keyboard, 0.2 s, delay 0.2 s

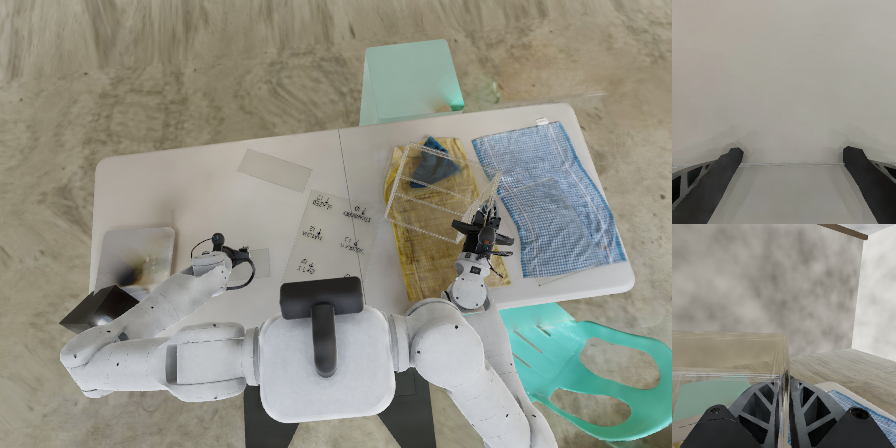R 384 984 401, 35 -4 94, 94 -2 -35, 3. L -340 1280 346, -5 89 46, 99 0 11, 82. Camera 1291, -1 95 32, 100 1 0

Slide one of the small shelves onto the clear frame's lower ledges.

R> x3 L> d1 s19 q1
